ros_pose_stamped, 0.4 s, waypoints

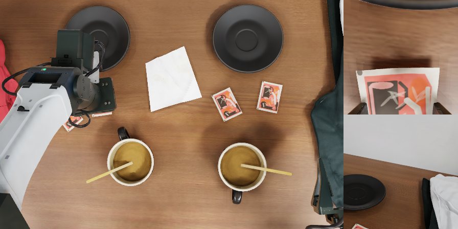R 241 -221 195, 98 15 -9, 16 -97 16, 91. L 363 243 17, 5 4 -100, 16 -99 -3, 43. Camera 265 32 718, 10 7 -99, 1 -100 -6
right_pose: {position: {x: 0.2409, y: -0.2207, z: 0.1953}, orientation: {x: 0.730, y: 0.115, z: 0.674, w: 0.004}}
right_gripper: {position: 0.0914}
left_pose: {position: {x: 0.3634, y: 0.2430, z: 0.0166}, orientation: {x: -0.996, y: -0.082, z: -0.025, w: 0.018}}
left_gripper: {position: 0.0430}

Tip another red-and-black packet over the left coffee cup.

right_pose: {position: {x: 0.2409, y: -0.2206, z: 0.1955}, orientation: {x: 0.729, y: 0.115, z: 0.675, w: 0.004}}
left_pose: {position: {x: 0.3634, y: 0.2433, z: 0.0148}, orientation: {x: -0.996, y: -0.082, z: -0.022, w: 0.007}}
left_gripper: {position: 0.0282}
